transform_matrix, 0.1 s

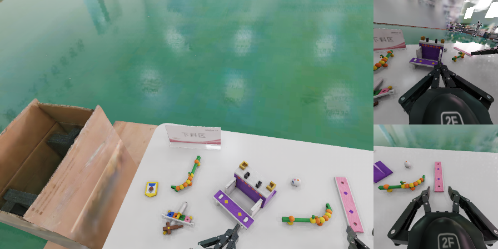R 493 -285 31, 82 13 -56, 15 -99 -1, 57. L 405 32 63, 90 -39 -17, -37 -92 14, 0. Camera 226 41 719, 59 27 -76, 29 -95 -12
right matrix: 0.560 0.147 0.815 0.493 0.075 -0.989 0.127 -0.285 0.825 -0.010 -0.565 0.031; gripper: 0.057
left matrix: 0.212 -0.375 0.903 0.405 0.062 -0.917 -0.395 0.032 0.975 0.140 -0.171 0.063; gripper: 0.000

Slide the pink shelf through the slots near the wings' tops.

right matrix: 0.576 0.147 0.804 0.505 0.082 -0.989 0.122 -0.283 0.814 -0.004 -0.581 0.019; gripper: 0.056
left matrix: 0.212 -0.374 0.903 0.405 0.063 -0.917 -0.395 0.032 0.975 0.141 -0.171 0.063
